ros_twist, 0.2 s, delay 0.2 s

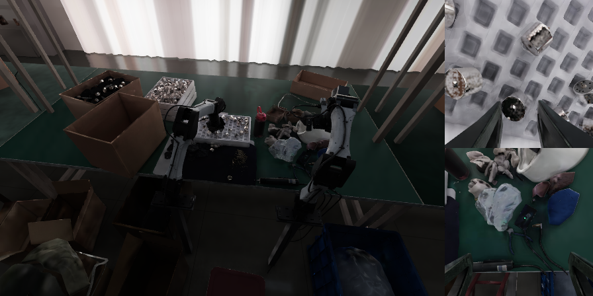R 275 -348 305, 48 0 -88, 0 -100 0, 98. L 468 152 61, 24 -8 -97, 47 -86 19, 38. Camera -490 0 918, 69 9 -72, 13 -99 0

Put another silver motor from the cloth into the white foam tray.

right_twist: {linear: {x: 0.000, y: 0.000, z: 0.000}, angular: {x: 0.00, y: 0.00, z: 0.00}}
right_gripper: {position: 0.098}
left_twist: {linear: {x: -0.236, y: 0.045, z: -0.009}, angular: {x: 0.35, y: 0.33, z: 0.96}}
left_gripper: {position: 0.036}
